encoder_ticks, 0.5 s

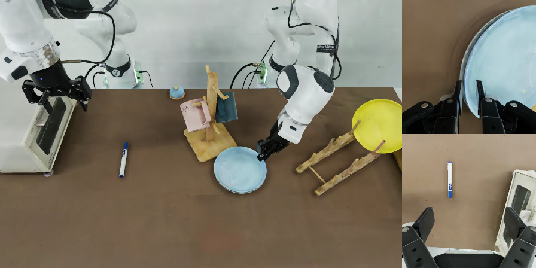R joints 5 -2 -3 -100 1 100 -2, 558 -374 315, 3 1 -100, 7 -100 -1, 88. L joints -9 10 -8 -130 -30 147 -11, 551 204 47, 12 -33 -94, 34 -88 35, 19. Camera 1066 -35 892, -59 2 -81, 3 100 1
2109,2026,2010,911,2062,3181,2028,88,1943,2165,1958,572,1706,3723,1919,19

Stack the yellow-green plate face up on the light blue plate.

2109,2026,2010,911,2062,3181,2028,88,1956,2062,1997,594,1827,3581,1832,19
